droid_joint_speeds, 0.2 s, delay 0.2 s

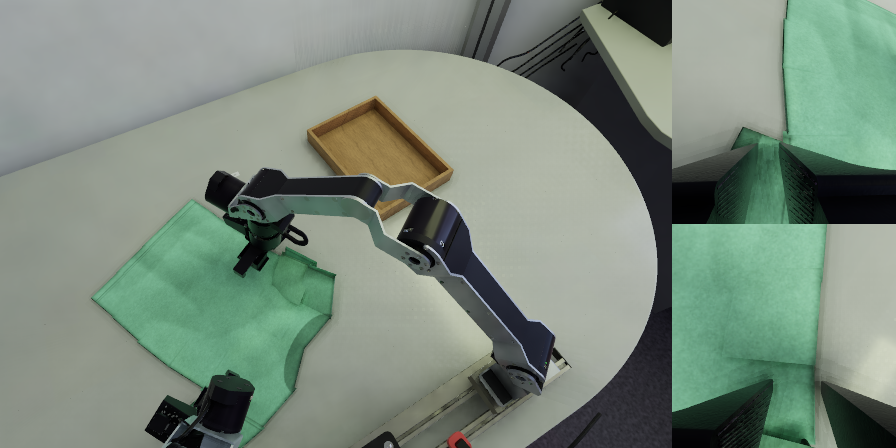R joints 32 135 103 -46 1 2, 419 -38 18, 15 8 -98, 49 -87 0, 38. L joints -47 86 22 -7 -30 -77, 218 175 18, 54 11 -83, 49 -85 21, 16. Camera 50 14 733, 43 -25 -87, -50 -86 0

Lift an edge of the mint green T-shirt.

[0.00, -0.04, 0.02, -0.03, 0.00, 0.05, 0.56, 0.00, 0.00, 0.00, 0.00, 0.00, 0.00, 0.82]
